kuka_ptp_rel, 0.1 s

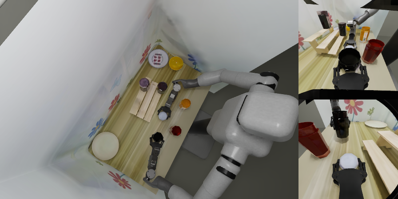R joints 30 14 -65 -48 20 -19 48, 348 105 16, -6 92 -38, 100 6 0, 72. L joints 7 62 28 -73 -45 -32 -64, 309 272 86, 27 -90 -35, -96 -29 0, 70. Camera 386 260 1259, 10 -17 -98, -87 -50 0

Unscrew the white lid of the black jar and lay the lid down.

R: PTP_REL {A1 0.17, A2 -0.28, A3 -0.07, A4 0.64, A5 -0.02, A6 -0.49, A7 0.57}
R: GRIP(72.4)
L: PTP_REL {A1 -0.02, A2 0.03, A3 0.05, A4 0.00, A5 -0.03, A6 -0.02, A7 0.02}
L: GRIP(29.8)
